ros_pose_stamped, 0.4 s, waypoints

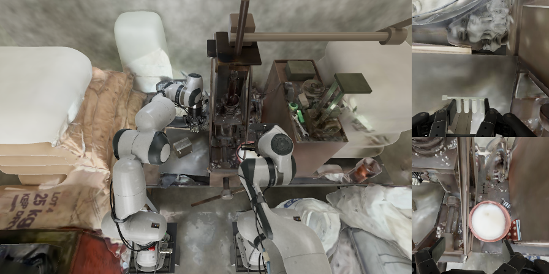R 332 -253 391, 48 -1 -88, 0 -100 1, 89. L 584 45 190, -25 3 -97, -7 -100 -2, 47. Camera -171 -8 1266, 54 -1 -84, -1 -100 0
right_pose: {position: {x: 0.3317, y: -0.2528, z: 0.3905}, orientation: {x: 0.968, y: 0.002, z: 0.249, w: 0.006}}
right_gripper: {position: 0.0892}
left_pose: {position: {x: 0.5836, y: 0.0445, z: 0.1896}, orientation: {x: -0.991, y: 0.035, z: 0.127, w: 0.012}}
left_gripper: {position: 0.0465}

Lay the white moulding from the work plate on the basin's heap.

right_pose: {position: {x: 0.3195, y: -0.1781, z: 0.3853}, orientation: {x: 0.970, y: 0.018, z: 0.243, w: -0.002}}
left_pose: {position: {x: 0.6789, y: 0.1059, z: 0.2355}, orientation: {x: -0.962, y: 0.248, z: 0.100, w: 0.055}}
left_gripper: {position: 0.0064}
